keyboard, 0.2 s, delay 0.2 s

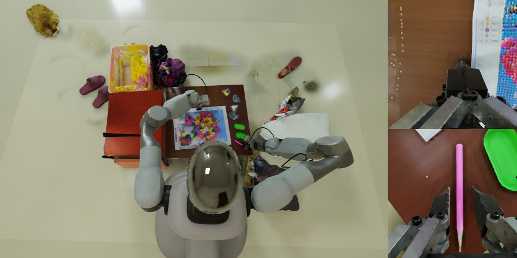R 337 1384 344, -38 89 26, 57 0 82, 23. L 59 1392 639, 24 93 26, 10 25 -96, 0. Camera 1401, 0 95 31, 100 0 0

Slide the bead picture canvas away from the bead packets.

R> a2 r15 s3 k1 e1 j2 x1 L> d1 s5
